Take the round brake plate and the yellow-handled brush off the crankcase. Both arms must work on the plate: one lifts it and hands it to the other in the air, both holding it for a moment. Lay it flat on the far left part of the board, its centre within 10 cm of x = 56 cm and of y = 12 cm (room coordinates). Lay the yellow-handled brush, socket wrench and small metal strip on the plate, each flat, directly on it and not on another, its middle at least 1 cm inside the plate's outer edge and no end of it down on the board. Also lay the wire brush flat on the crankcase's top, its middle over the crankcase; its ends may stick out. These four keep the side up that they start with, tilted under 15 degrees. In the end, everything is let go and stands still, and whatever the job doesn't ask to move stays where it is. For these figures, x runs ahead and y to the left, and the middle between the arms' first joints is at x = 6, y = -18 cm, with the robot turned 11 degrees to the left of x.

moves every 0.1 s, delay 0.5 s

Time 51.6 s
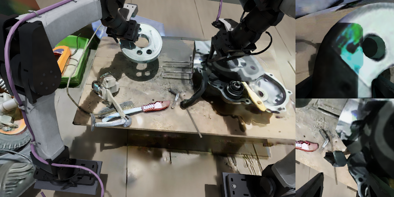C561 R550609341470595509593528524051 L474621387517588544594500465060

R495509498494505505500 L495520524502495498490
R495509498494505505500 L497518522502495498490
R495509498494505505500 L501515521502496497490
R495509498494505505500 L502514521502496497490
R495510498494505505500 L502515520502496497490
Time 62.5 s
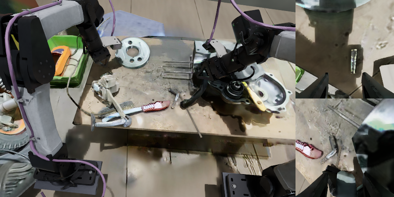C561 R542626339448583519579538548040 L446638369501600503552502415038

R500500500499500500469 L498500488495500501500
R500500500499500500469 L498500489495500501500
R499498501500500500483 L498500490496500501500
R499497502501500501484 L499500492497500501500
R499497502501500501484 L499500494
R499497503 L499500495
R498497502 L499500495
R497490501500502500490 L499500495
R497483500499505498490 L499499495
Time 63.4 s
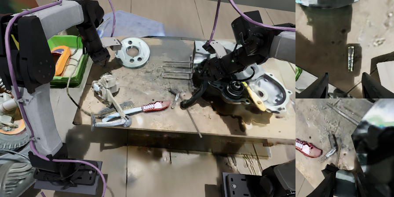C561 R542627339449584519579538547026 L445638368501600501552500415038

R498479502496510496490 L499500495
R498475504496513494490 L499500495
R499476508495517494490 L499499496
R499477513496520494490 L499500496
R498478517496521495490 L499500496
R498482519496522495490 L499500496
R498486518495522494490 L499500496
R498487517495522494490 L499500496
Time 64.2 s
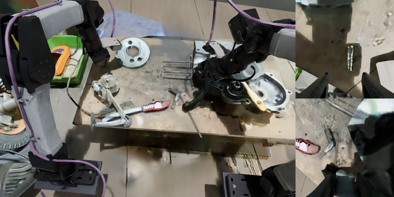C561 R544626336459590515587534535026 L445638367501600500552500415038

R498488517495522494490 L499500496
R498489517495523494490 L500500497
R499492517495523494490 L500500498
R498493516495523494490
R497492513498517497490
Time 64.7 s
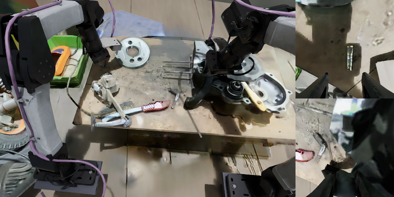C561 R546624338475596514597523510026 L445638367501600500552500415038

R497492512498516496490
R497493512497517496490
R495492514499514497490
R495494513498515497490
R497495511497517496490
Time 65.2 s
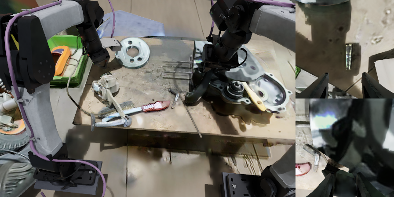C561 R548624342490599508598512484026 L445638367500600499552499415038

R495494512499514497490
R494494509501510499490
R494492506502506501490
R493491507503504502490
R492491509504502502490
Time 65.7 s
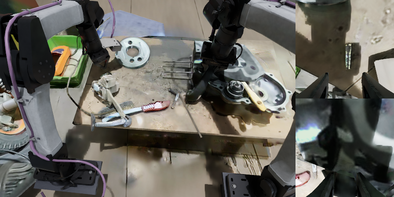C561 R549625343499600502595502468026 L445638366500600499552499415038

R491491510504502503490
R491491510504501503490
R491491510504501503490
R490491510504501503490
R491491510504501503490
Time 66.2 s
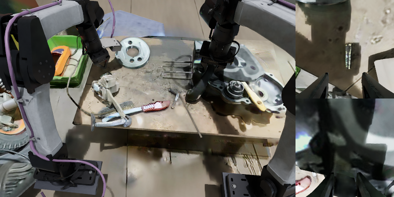C561 R550625343503600499592497461026 L445638366500600499552499415038

R490491511504501503490
R491492511504501503490
R491492511504501503490
R491493510504501503490
R491493510504501503490
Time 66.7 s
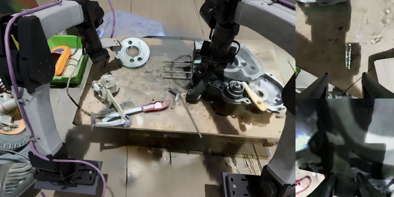C561 R550625343503600499592497461026 L445638366500600499552499415038

R491493510504501503490
R491493510504501503490
R491493510504501503490
R491494509504501503490
R493496506503501503490
R495498504
R496499504
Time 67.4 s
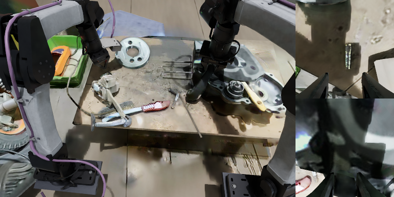C561 R550625343503600499592497460026 L445638366500600499552499415038

R496499504
R496499504
R496499504
R496499504
R497499503
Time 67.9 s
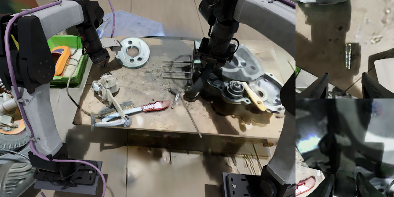C561 R549623345502600501591499460026 L445638366500600499552499415038

R498499503
R499499502
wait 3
R502503503498498498490 L501510498
R504508504496496496490 L502520496
R505512504495495495490 L503527497
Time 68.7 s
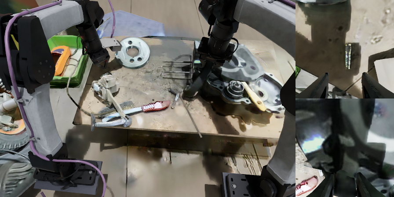C561 R548623345500600502591501460026 L445638366500600499552499415038

R508516500494495494490 L503529502
R508514497495495495490 L504525507504499500500
R508511497496496496490 L504524508503499500500
R507506497498497497490 L504523508
R507506497498498497490 L504524507
R507506497498498497490 L503528504
R507506497498498497490 L503531502
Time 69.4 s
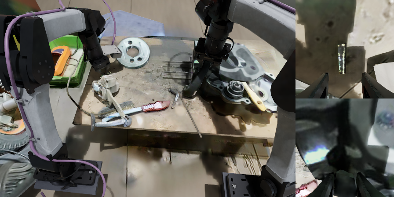C561 R547628348502600499592498462026 L444646363500600497552497415038

R507506497498498497517 L503528501
R506506497498498497517 L503523500
R507506497498498497514 L503517501
R506506497498499497500 L502516500
R506506497498499497500 L502516499
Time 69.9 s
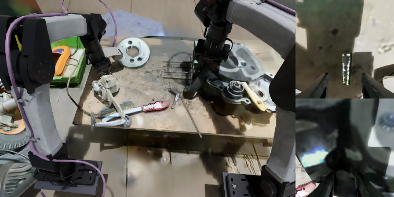C561 R547628348502600499593498463026 L445650365500600501553500415038

R505506497498499497500 L502516499
R505506497498499497500 L502516499
R505506497498499497500 L502515499
R505493496498499497500 L502515499498500500462
R505481494498499498500 L502515499498500500462
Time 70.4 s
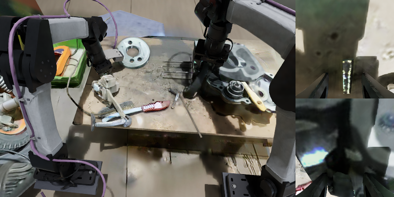C561 R548628348503600499593497464041 L445652365500600501553501415038

R500472492498494499500 L502515499498500500484
R495469490499490499500 L502515498498500501491
R490479485499482500500 L502515498498500501491
R485488482499477500500 L501515497497500501491
R482492482500473502500 L501502497497500500491
R481491483502472503500 L501489497497500500491
R481488486503472505500 L502475502
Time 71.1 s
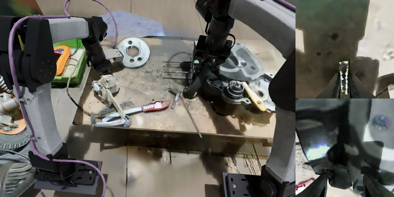C561 R548622348503600500594497466041 L445652365500600501553501415009

R480487489504472505500 L503462508
R483489492504478505500 L504464510
R483490491504478505500 L511467512499504500491
R482491490504477505500 L518473511497509500491
R484490492504481505500 L517481510497509500491
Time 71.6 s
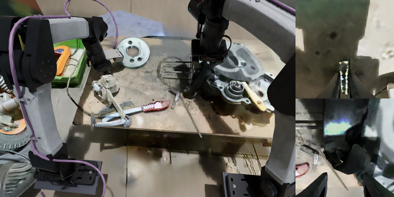C561 R542622343503600498600496492041 L445651365499600500553500415009

R482489491504479506500 L522494506496514501491
R481489490504477506500 L523505501494518502491
R479490488504473506500 L529505505495522502491
R476489487504471507500 L532503509497525501491
R475489487504470507500 L532501510498525501491
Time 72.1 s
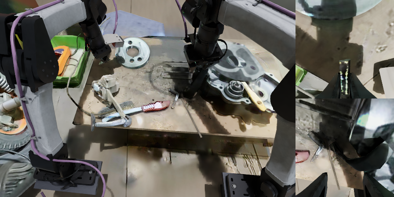C561 R536621341500600501598499522041 L450634373501600506549505413009

R476489487504470507500 L530502510497525501491
R476490487504470507500 L525518510497521501491
R475491486504470507500 L520534509496518502491
R474493486504470507500 L510534502494512502491
R474494486504470508500 L505524502496508501491
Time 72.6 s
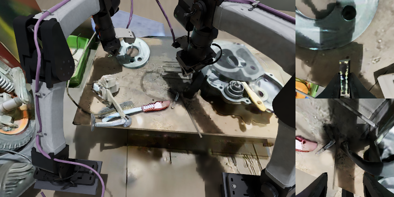C561 R529621338496600502587503550041 L461632377501600505527505404009

R473497486504470508500 L502511501498505500491
R472499486504470508500 L502503501499503500491
R471501486504470508506 L502503501
R470502486503470508506 L502503501
R470505486503470508506 L502507500
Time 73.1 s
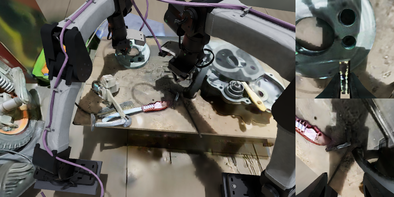C561 R521622334491600501564505577041 L468639381500600503508503400009

R470507486502470507500 L501508499
R470512486501470507500 L501508499
R470515485501470506500 L501507499
R470518485501470506505 L502507499
R471517485501470506505 L501507500
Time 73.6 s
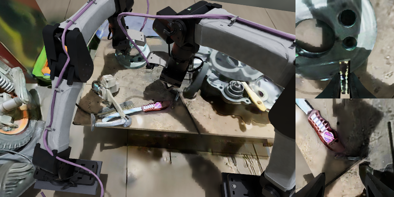C561 R512624330485599501534504594048 L468638381501600504507503400009

R479513488499478505500 L501507499
R484516490499484504500 L501507500
R488516493499489503500 L502507500
R489517493499491503500 L502507500
R490518492498493503500 L502507500
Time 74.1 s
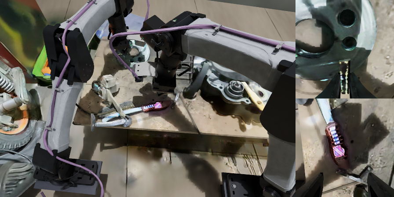C561 R501628327480598498499502600054 L468638381500600503507503400009

R491517491497494502500 L501507500
R492514492497495502500 L501507500
R492513492497495503500 L501507500
R492512492497495503500 L502507500
R493513491497495502500 L501507500
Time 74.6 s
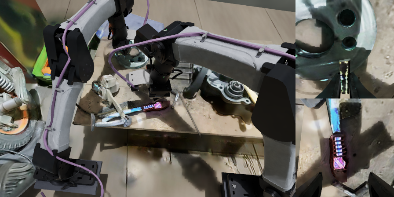C561 R498633326479598497486500599054 L468638381500600503507503400009

R493510492497496502500 L501506499
R495508491497497502500 L501504499
R496506491497498502500 L501504499
R497505492497498501500 L501504499
R497504492497498501500 L501504499
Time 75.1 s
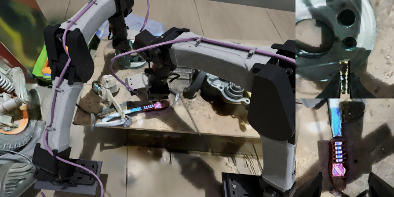C561 R496637326478598496481500598054 L468638381500600503507503400009

R497503492497498502500 L501504499
R496503492497498502500 L501504499
R497503492497498502500 L501504499
R497503492497498501500 L501504499
R497503492497498501500 L501503500
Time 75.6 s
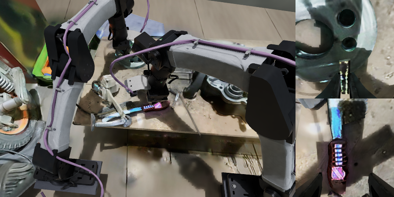C561 R496638326478598496480500598054 L468639381500600502506502400009

R497503492497498501500 L501503500
R497503492497498501500 L501502500
R497503492497498502500
R497503493497498501500 L502499500
R499503495 L502498500
R499502496 L502499500
R499502497 L501499501
R498501498 L501498501
R499501498
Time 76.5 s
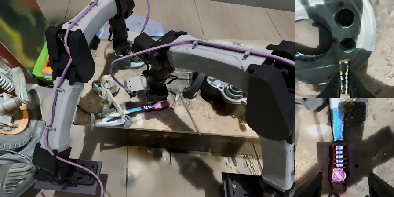C561 R495639325478597494479501598054 L468640381500600502506502400009

R499501498
R498501498 L501498501
R498501498 L501498501
R499501498 L501498501
R499500498 L501498501
R498500498 L501498501
R498500498 L501498500
R499500498 L501498500
R497511495 L504508498
R496521493 L507518495498500500491
R495530490 L508523494
R493533491499499502500 L508519498
R493529495 L506518500
R492524499 L503514503
R492520501 L503510504
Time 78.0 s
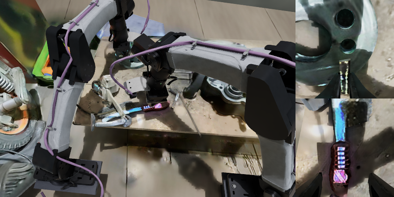C561 R495641324478597494478501598054 L468643380499600499505499400009

R493518501 L502509503
R495518499 L502509502501498499521
R496518498 L502509502501498499521
R496513498 L502509502501498499517
R498512498 L501507503
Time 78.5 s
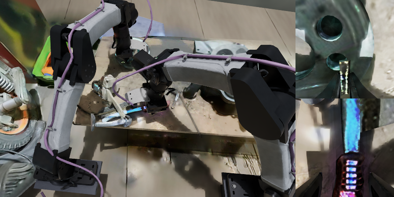C561 R494651321479597492476503597054 L470648378499600498504498400009

R499512498 L500492501
R499513497 L498477500
R500513497 L498477500
R500513497498502499461 L498466500
R500513497498502499461 L496462497
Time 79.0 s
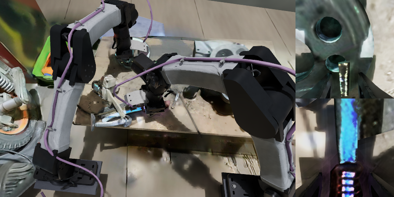C561 R493655321477597493476501597054 L470648378499600498504498400029

R501512498499502499478 L495459496
R501512499499501498479 L495468495
R501512499499501498479 L495479494
R501512499 L496487495
R501512499 L497487497
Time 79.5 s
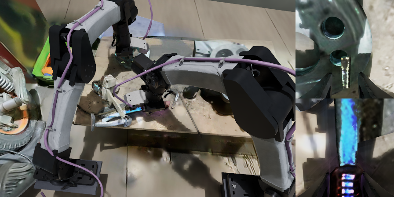C561 R492655321476597492476501597037 L470643379499600499504499400029

R501512499 L498487499
R501507499500502497490 L498487500
R502502499500502496490 L498487501
R501502499500502496490 L498487501
R501497500501502495490 L498487501
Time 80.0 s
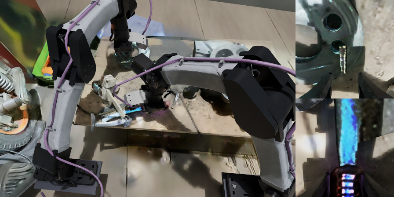C561 R492655321476597493476501597037 L470638377499600498504498400029

R502494500500502495490 L499488501
R504492500500502494490 L499487501
R504494500500502495490 L499487501
R504492500500502496490 L498487501
R503491501500502496490 L498487501
R503489501501502496490 L498487501
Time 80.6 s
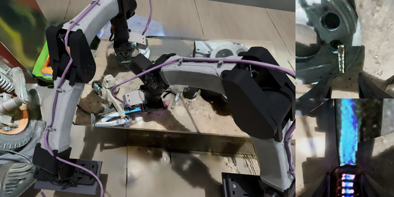C561 R492654321477597493476501597037 L469638377499600498504498400029

R502488501501502496490 L499487501
R502490501501502497490 L499488501
R502491501500503497490 L499488501
R502493501500503498490 L499488501
R502493501 L499488501
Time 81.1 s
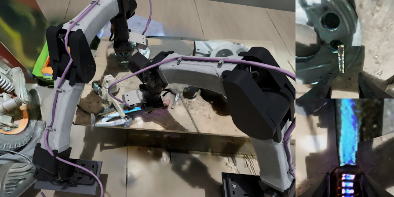C561 R492652321481598493476502597037 L469638377499600498504498400029

R502493501 L499488501
R502494501 L500488501
R502494501 L500489501
R502494501 L500491501
R502494501 L500493501
